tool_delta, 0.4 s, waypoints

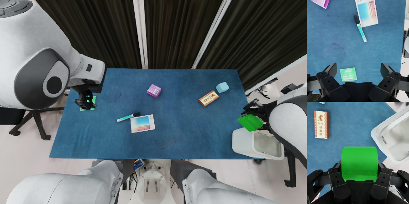R 398 485 108, 0 100 1, 62 0 -79, 60. L -227 447 202, -2 100 1, -7 0 -100, 85. Camera 750, 0 93 36, 100 0 0

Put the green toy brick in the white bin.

R510595476500500461460
